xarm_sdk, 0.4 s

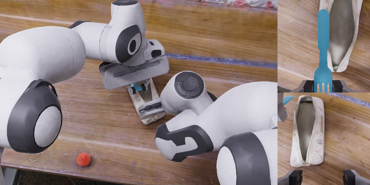R 521 -63 88, 24 12 -96, 44 -90 0, 55. L 558 36 115, -40 -17 -90, 46 -89 -3, 23. Camera 23 -36 1112, 46 6 -88, 13 -99 0
right.set_servo_cartesian([520.7, -62.6, 88.0, -179.9, -15.8, 25.9])
right.set_gripper_position(601)
left.set_servo_cartesian([558.2, 35.5, 115.3, -178.1, 25.6, 28.0])
left.set_gripper_position(252)

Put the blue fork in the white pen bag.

right.set_servo_cartesian([521.9, -63.2, 88.1, -179.7, -15.9, 26.1])
right.set_gripper_position(618)
left.set_servo_cartesian([570.8, 13.1, 122.5, -179.6, 27.9, 27.1])
left.set_gripper_position(226)
